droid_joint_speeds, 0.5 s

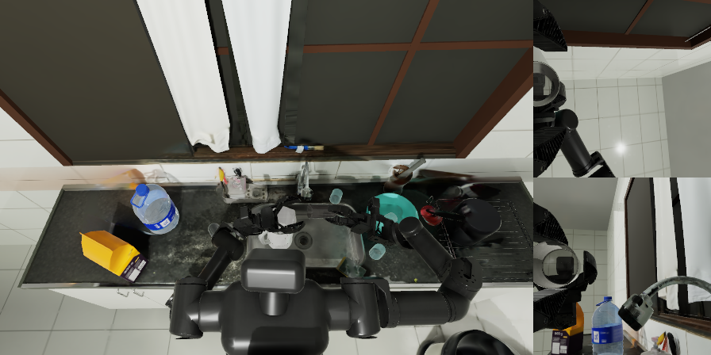R joints -16 -81 36 -96 -136 56 51, 366 -214 334, 28 94 20, 1 21 -98, 50. L joints -9 20 -31 -115 33 -1 -45, 350 -110 374, 7 -92 38, -99 -10 -6, 84. Camera -113 4 1321, 54 1 -84, -1 -100 -2

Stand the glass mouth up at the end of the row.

[0.01, 0.01, 0.00, -0.04, -0.03, -0.02, 0.02, 0.93, -0.05, 0.03, -0.08, 0.03, 0.03, -0.05, 0.06, 0.20]
